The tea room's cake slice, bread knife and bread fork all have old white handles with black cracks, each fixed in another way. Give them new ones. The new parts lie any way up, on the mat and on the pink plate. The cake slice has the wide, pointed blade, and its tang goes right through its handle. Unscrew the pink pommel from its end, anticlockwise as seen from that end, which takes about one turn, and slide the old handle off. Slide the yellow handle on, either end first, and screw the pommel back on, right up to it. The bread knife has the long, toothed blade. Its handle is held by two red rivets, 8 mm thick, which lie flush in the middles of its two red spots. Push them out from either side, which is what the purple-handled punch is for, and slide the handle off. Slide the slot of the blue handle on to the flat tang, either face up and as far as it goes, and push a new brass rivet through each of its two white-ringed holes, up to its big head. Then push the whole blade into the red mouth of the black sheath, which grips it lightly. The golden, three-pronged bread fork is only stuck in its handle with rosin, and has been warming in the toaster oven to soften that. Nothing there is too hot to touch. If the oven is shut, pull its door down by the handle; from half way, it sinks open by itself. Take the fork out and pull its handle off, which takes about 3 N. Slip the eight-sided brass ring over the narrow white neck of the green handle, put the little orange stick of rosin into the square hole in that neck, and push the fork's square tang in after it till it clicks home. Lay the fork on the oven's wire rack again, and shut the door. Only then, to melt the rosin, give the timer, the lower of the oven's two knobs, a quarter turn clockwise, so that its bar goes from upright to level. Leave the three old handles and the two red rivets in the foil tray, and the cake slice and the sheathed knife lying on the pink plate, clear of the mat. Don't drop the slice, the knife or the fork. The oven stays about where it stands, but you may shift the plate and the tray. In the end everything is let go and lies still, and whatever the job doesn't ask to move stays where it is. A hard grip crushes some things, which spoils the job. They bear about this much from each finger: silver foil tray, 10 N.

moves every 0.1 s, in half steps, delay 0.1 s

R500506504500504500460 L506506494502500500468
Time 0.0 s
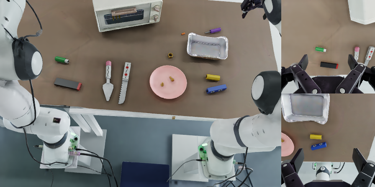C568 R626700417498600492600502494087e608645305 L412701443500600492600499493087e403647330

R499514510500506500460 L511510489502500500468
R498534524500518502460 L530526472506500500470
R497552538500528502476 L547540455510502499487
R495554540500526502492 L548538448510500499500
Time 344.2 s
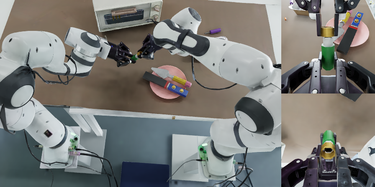C568 R502744396442581501498500400026e592645300 L498756397581558500500501400026e404644316

hold
hold
hold
hold
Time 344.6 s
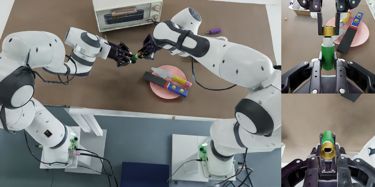C568 R503743396442582501498500400026e592645300 L498756397581558500500501400026e404644316

hold
R498500500
hold
R496502500
R494504500
R492506501
R490508501
R488510501
R486510501
R486510503
R486510505
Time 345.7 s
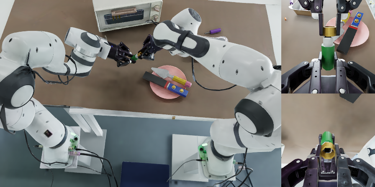C568 R503744395442582501499500400026e592645299 L498756397581558500500501400026e404644316

R488508507
R488508507
R488508507
R489508509
R489508509
R490508507
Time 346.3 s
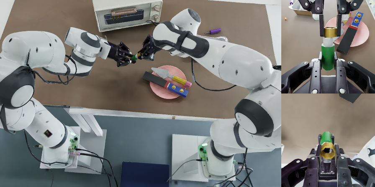C568 R502744395442582501499501400026e592645300 L498756397581558500500501400026e404644316

R490506505
R492506503
R492504503 L504498498
R492502501 L504496498
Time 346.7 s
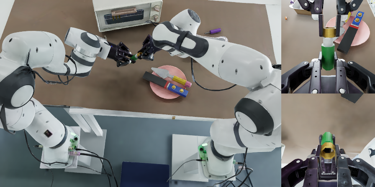C568 R502745396442582502498501400026e592645300 L498756397581559501501501400026e404644316

R492500503 L506496498
R494500500 L506494498
R494498500 L506494498
R494498500 L508494495
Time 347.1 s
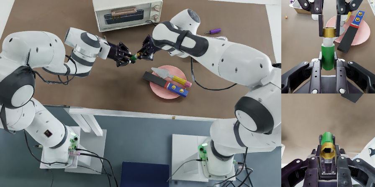C568 R502745396442581501498500400026e592645301 L497756397581559501501501400026e404644316

R496498500 L508494495
R496498498 L508494495
R496500498 L508494495
R496500498 L508494495
R496500498 L508494495
R496500498 L508494495
R496500498 L508494495
R496500498 L508494495
R498492500502496500490 L508494495
R500486504 L508494495
R502486504 L508494495
R502490502 L504494500
R506494502 L498502500
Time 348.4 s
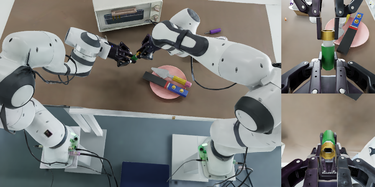C568 R501744396441581501498500400026e592645302 L500754397582557500499500400026e404644316

R506492504 L488514499
R506494504 L486516499
R504496502 L486516499
R502498502 L486516499
R502500504 L486514501
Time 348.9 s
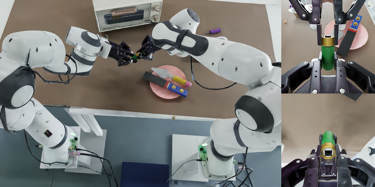C568 R501745396441581500499500400026e592645302 L500754396582557499499500400026e404644316

R500500504 L488510503
R500502504 L492504503
R500500504 L496500504
R502498504 L498498504
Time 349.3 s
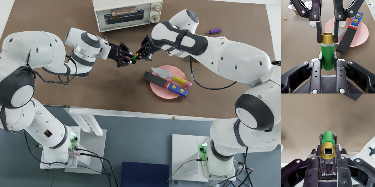C568 R500746396441581500499499400026e592645303 L498756396581558500500500400026e404644316

R502496504 L500496502
R504496504 L500496502
R504494504 L500496502
R504494504 L500496502
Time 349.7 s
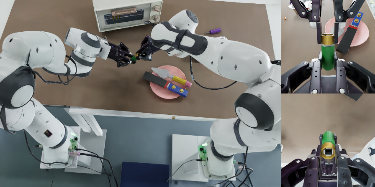C568 R500746396441581500499500400026e592645304 L498756396581558500500500400026e404644316

R504494504
R506496504
R506498502
R506498502
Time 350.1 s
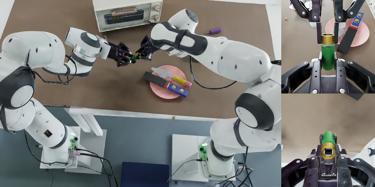C568 R500746397441581501500501400026e592645304 L498756397581558501501501400026e404644316

R506498500
R506500500
R506500500
R506500500
R506500500
R506500500
R506500500
R504504500
R502510498
R502510498
R502510498
R502510498
R502510498
R502510498
R502510500
R502508500
R504506500
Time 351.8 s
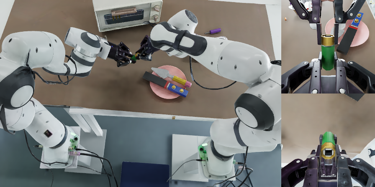C568 R500747396442581501500501400026e592645304 L498756397581558500500501400026e404644316

R504506500
R504504502
R504504502
R502504502
R502504502
R502504502
R502502502
R502502502
R502502502
R502502502
R502502502
R502502502498502500518
R502502502498502500518
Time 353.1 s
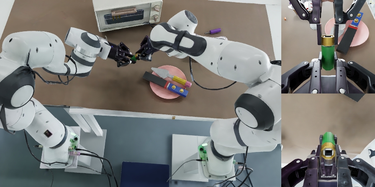C568 R500747396442581501499501400029e592645304 L498756396581558500500500400026e404644316

R502502502498500500518
R500502498498500500512
R492494495 L498502504
R488490495 L498502504
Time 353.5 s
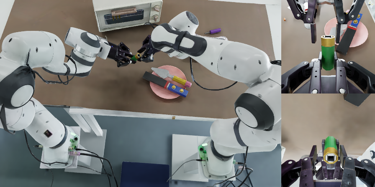C568 R502748397443582502498501400044e592645304 L498755396582558500499500400026e404644316

R488490495 L498502504
R488490495 L498502504
R488490495 L498502504
R490492495 L498502502
R494496496
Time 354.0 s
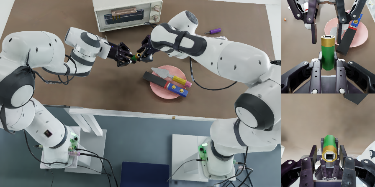C568 R501747397442582502499501400044e592645304 L498755397582558500500500400026e404644316

R502494500 L498502502502500504490
R506492500 L498500502504502506490
R522480504500500500474 L498498502507510516490
R537468509502500498474 L498494504510514521490
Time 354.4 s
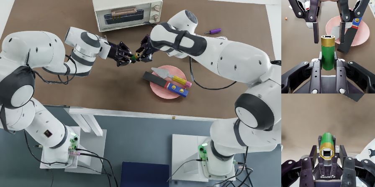C568 R500747396442581500500500400043e593645304 L498756397580560500498503400026e404644316

R562468528503498492475 L498490506510518529490
R583470540507494485491 L497486510512522533490
R596488559509494481492 L494490506510522533490
R610506574510496477492 L488498503510522531490
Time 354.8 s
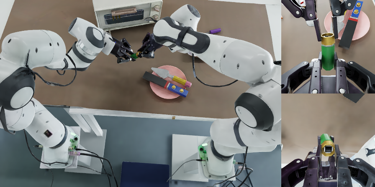C568 R503742398443582497504500400026e593645304 L499753400569572497488508401026e405644315

R618524584512496475492 L482508495508522529490
R629542597512496473490 L475516490506524528490
R619544590511500479490 L471524484502520522490
R612544580511502483490 L468526476499518514490
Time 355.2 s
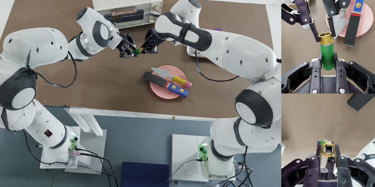C568 R507741402450586496509501400026e594646306 L500750404560580498481512403027e406644316

R627552593513502479490 L464524469497522516490
R624548585513502479490 L463520461497520514490
R622544581513504481490 L461518457495518512490
R620540576511506483490 L460516451495516508490
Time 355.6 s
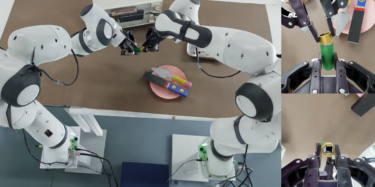C568 R509743405452587495512501401026e595646310 L501751407556583499478513403027e408645318

R617540572513506485490 L460516447492516507490
R617538570513506485490 L460514445492516505490
R617538570513508485490 L460514445492516505490
R637548590515504479490 L458512447495522512490
R637548590515504479490 L458512447495522512490
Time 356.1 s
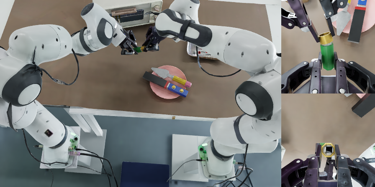C568 R509743405452588495512501401026e595646311 L501751407556583499478513403027e409645319

R637548590515504479490 L458514447495522512490
R632548585513506483490 L456514443493520509490
R632548581513508483490 L455514437490520507490
R630546579513508483490 L455514435490518507490
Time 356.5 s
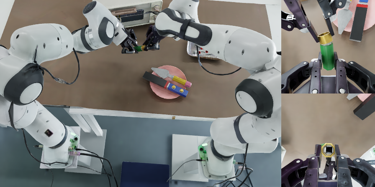C568 R509743407453588494514501401026e595647313 L501752409554584499476514404027e410645320

R630544577513508483490 L455512435490518507490
R630542577513508483490 L455510435490518507490
R630542577513508483490 L455510435490518507490
R630542577513508483490 L455510435490518507490
R630542577513508483490 L455512435490518505490
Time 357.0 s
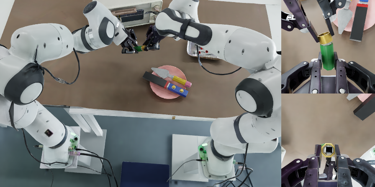C568 R510743407453588494514501401026e595647313 L501751409553585499476514404027e410645320

R630542577513508483490 L455512435490518505490
R630542577513508483490 L455512435490518505490
R630542577513508483490 L455512433490518505490
R500500500500500500490 L500500500500500500490
hold
R494498494 L503506492
R496498494 L503508492
R495498492 L503508492
R495498492 L503508492
R495498492500500500530 L503508492
R495498492500500500530 L503508492
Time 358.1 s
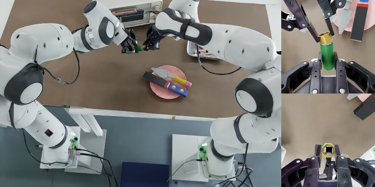C568 R510743407453588494513501401026e595647313 L501751409553585500476514404027e410645320

R495498492500500500530 L503508492
R498498496500500500519 L501508492
R502498500500502500505 L498506496
hold
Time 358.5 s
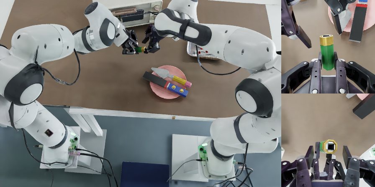C568 R508743406453588494514501401056e595647313 L502752408553585499476514404027e410645320

hold
hold
hold
hold
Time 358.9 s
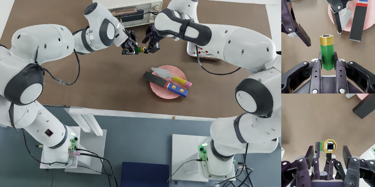C568 R508743406453588494514500401056e595647313 L501753408553585499476514404026e410645320

hold
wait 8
R500502496
R502498498 L500498500500504502490
R506494498 L498498498500506504490
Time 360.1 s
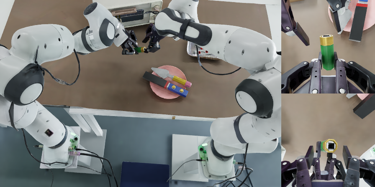C568 R509743406453588494513501401056e595646312 L501752408553585499476514404026e410645320

R516480501 L492496495501514510490
R526468504500498498500 L485496491501522518490
R543466517502496494500 L479494487502530524490
R552468528503494492500 L473492490502534528490
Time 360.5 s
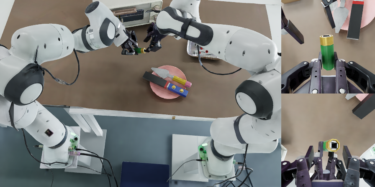C568 R512740407454589495512500401056e595646311 L501752406549587496466514407026e410645320

R561490546505490488500 L469492492500532530490
R568512557507488483500 L469494492498530528490
R560524556505486486500 L474496496498524524490
R554536560503486486500 L476500500498520522490
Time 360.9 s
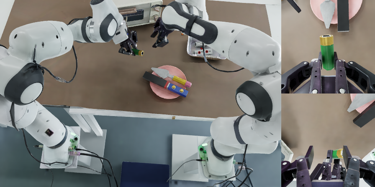C568 R522738413460592498513503401056e596646310 L497750403537592489449510414026e410645320

R551546567503484486500 L478504502498520522490
R547550573501484486500 L478508504498520522490
R548554579501484488462 L482510507499516518490
R548554583501484488462 L487510511499512516490
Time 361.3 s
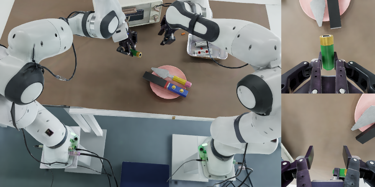C568 R531743419469595499517504402055e598647316 L495749402530594485441506419026e410645320

R546554583501486488464 L489512511499510514490
R548554583501486486480 L491512511499506512490
R548556583501486486500 L493512511501504510490
R546556581501486486500 L493512511501504508490
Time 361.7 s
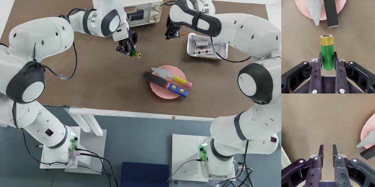C568 R541749429476597500522505402018e601650324 L495749402527595484439504421026e411645321

R546558581501486486500 L493512511501502508490
R548560581501486484500 L495510510498502506490
R544558579501486484500 L497506508
R544560579499486484500 L498504506
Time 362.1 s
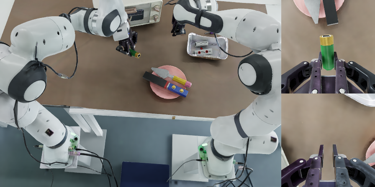C568 R551754438484599501526505403018e604653332 L494750403524596484437503422026e412646322

R544562579499488484500
R542560577499488484500
R527552564499490488500 L500498496
R520548557499490490500 L500496496
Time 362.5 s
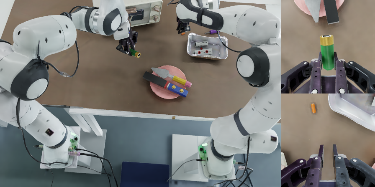C568 R559759446491600501529504404018e605657339 L494751404524596483437502422026e412646323

R516544551499490490500 L500496496
R517542547499488490500 L498496498
R515542545499490490500 L498498498
R513540541499490490500 L498496498
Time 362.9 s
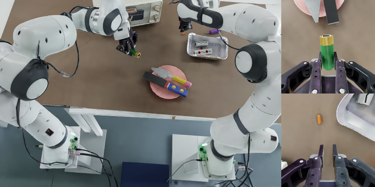C568 R562762450494600502530503405018e606660342 L494751403524596483437502422026e412646323

R509540537499490492500 L498498498
R504536534499490492500 L498498498
R504536532500490494500 L498498498
R506536532499490492500 L498498498
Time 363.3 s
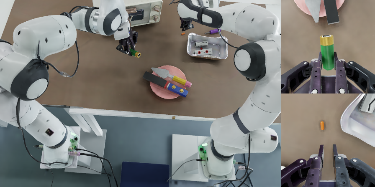C568 R565763453497600502531503405018e606661344 L494751403524596483437502422026e412646323

R508536533499490492500 L498498498
R504536530498490494500 L498498498
R500534526498492496500
R498532524498492496500
